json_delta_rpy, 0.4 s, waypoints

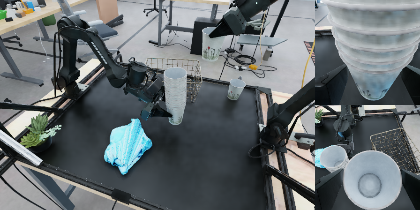R 33 -173 397, 8 70 -71, 99 -11 0, 74. L -58 -78 122, -11 -95 -30, -99 11 0, 65. Camera -550 -184 593, 70 24 -67, 32 -95 0

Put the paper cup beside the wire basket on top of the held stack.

{"right": {"position": {"x": -81.4, "y": 84.3, "z": 5.2}, "rotation": {"roll": 0.1, "pitch": -0.2, "yaw": 14.2}, "grip": 0.90}, "left": {"position": {"x": 0.1, "y": 0.0, "z": 0.1}, "grip": 0.76}}
